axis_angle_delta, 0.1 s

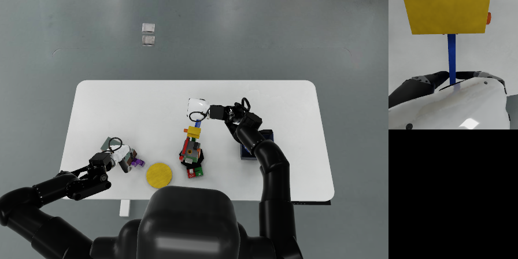R 549 -52 131, 20 -4 -98, 28 96 1, 7, tips -20 121 198, -21 156 219, -32 110 174, -53 115 167, -72 125 156. L 349 228 116, -20 -43 -88, 97 2 -23, 38, tips 30 111 190, 32 184 200, 39 126 149, 60 131 142, 82 135 135. Camera 15 -40 1221, 40 1 -92, -2 -100 -2

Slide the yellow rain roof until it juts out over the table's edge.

right position: 0.0 0.0 0.0; rotation: -0.30 -0.21 -0.93 0.1; gripper: 0.0; thumb: 0.0 0.0 0.0; index: 0.0 -0.1 0.0; middle: 0.0 0.0 0.0; ring: 0.0 0.0 0.0
left position: 0.2 1.4 0.7; rotation: -0.72 0.06 0.70 1.4; gripper: 4.3; thumb: 0.0 0.0 0.0; index: 0.0 0.0 0.0
